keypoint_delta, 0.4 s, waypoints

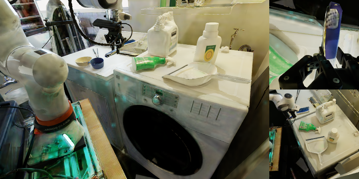R -131 248 775, -12 99 4, -87 -13 48, 31. Camera 441, -4 57 82, 100 7 0

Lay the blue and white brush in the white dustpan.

R623477383461495505514501476
